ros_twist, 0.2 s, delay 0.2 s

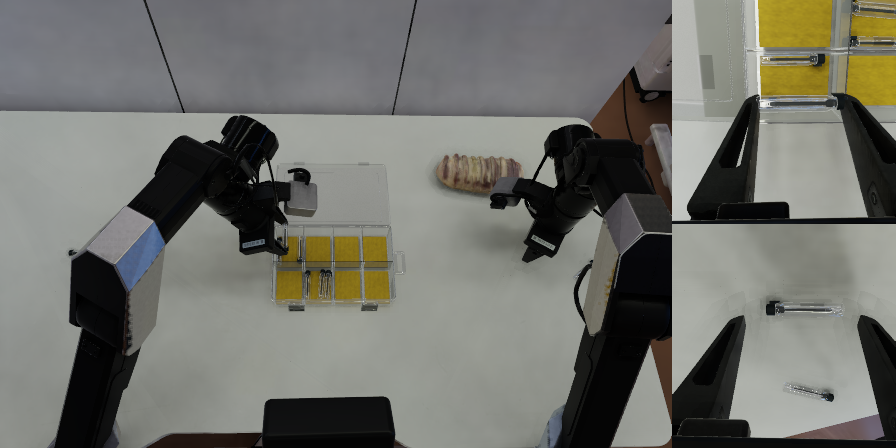R 376 -358 34, 1 0 -100, 85 -53 0, 69. L 366 62 70, 0 -43 -90, -100 -1 0, 49. Camera 11 8 850, 43 -4 -90, -1 -100 4

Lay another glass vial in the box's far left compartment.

right_twist: {linear: {x: 0.003, y: -0.006, z: -0.034}, angular: {x: 0.03, y: -0.02, z: -0.02}}
right_gripper: {position: 0.065}
left_twist: {linear: {x: 0.000, y: -0.008, z: -0.016}, angular: {x: -0.01, y: -0.02, z: -0.05}}
left_gripper: {position: 0.039}
